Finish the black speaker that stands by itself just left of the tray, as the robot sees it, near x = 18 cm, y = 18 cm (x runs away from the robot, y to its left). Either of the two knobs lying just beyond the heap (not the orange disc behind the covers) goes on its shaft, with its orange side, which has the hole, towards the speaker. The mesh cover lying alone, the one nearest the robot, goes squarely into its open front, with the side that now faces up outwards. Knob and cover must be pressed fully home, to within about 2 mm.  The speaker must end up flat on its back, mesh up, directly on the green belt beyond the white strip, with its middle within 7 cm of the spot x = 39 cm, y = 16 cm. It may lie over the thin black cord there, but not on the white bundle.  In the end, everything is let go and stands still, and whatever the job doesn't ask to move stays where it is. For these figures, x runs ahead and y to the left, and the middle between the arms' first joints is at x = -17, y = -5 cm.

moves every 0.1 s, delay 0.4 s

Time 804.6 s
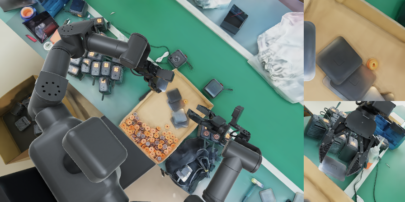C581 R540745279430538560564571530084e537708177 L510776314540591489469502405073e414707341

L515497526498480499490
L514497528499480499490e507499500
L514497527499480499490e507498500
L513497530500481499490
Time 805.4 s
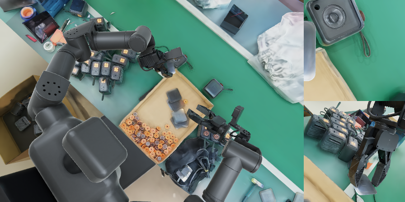C581 R540745279430538560564571530084e537708177 L519775337540591512524502403074e420710338

L512516519499486498490
L507523512499490499490
L505525507499493500490
L502520503499495500490
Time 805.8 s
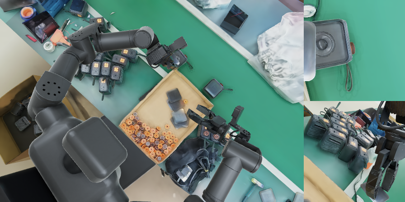C581 R540745279430538560564571530084e537708177 L524775348535591522549502413073e424712336

L502512501499497499490
L502504501
L502501501
L503499500
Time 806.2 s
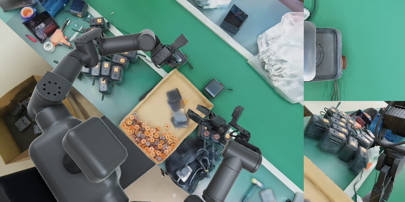C581 R540745279430538560564571530084e537708177 L526784353533591526560502420074e427715333

L502499500
L502498500
L502498500
L502499500
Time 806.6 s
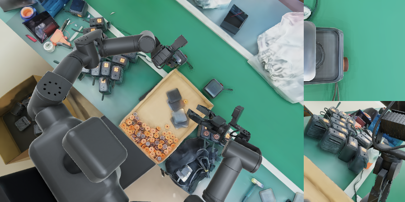C581 R540745279430538560564571530084e537708177 L526786353532591527561501421074e427716333

hold
hold
hold
L502500501
L504501503
